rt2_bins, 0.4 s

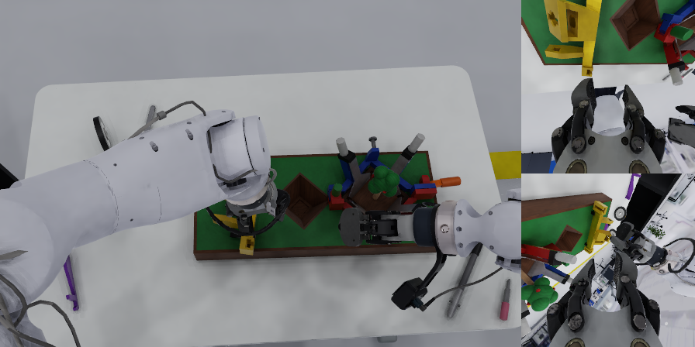R 379 -88 222, 21 82 -53, -25 57 78, 30. L 418 46 175, -5 -21 -98, 9 -98 20, 45. Camera 139 72 1019, 39 -2 -92, -6 -100 0

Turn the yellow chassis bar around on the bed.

0 128 128 128 128 128 128 184 119 145 114 153 120 91 148
